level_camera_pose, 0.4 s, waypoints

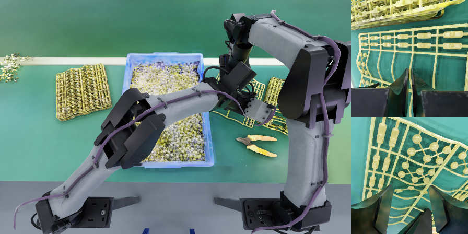R 225 531 402, 11 99 13, 99 -10 -9, 58. L 254 533 304, 76 65 8, -38 54 -75, 4. Camera 553, -1 90 43, 100 1 0
R556633351511599513599490491058 L563633326576565508462554425004

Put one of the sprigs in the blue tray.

R557636349509599510599491491035 L563633326576565508462554425000
